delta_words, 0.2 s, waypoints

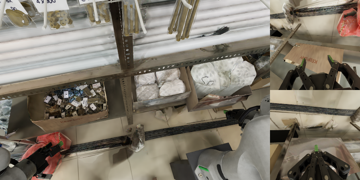R 593 902 285, -17 87 47, -94 1 -35, 0. L -455 885 92, 27 68 68, -91 41 -4, 88. Camera 1002, 0 90 44, 100 0 0

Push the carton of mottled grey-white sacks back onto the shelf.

R left 3 away 7 tipaway 0 L right 0 tipaway 0
